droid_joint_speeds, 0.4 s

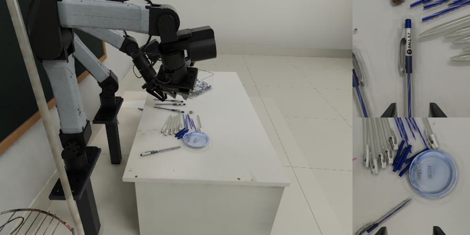R joints 4 89 85 -75 -29 -69, 300 -90 207, 13 50 -86, 97 -26 -1, 30. L joints 13 55 25 -31 17 27, 232 195 61, 52 -17 -83, -31 -95 0, 22. Camera 296 -754 519, -1 86 -50, 100 1 1

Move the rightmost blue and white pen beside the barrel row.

[0.07, 0.14, 0.08, -0.04, -0.05, -0.23, 0.77, -0.01, 0.00, 0.00, 0.01, 0.01, 0.00, 0.78]
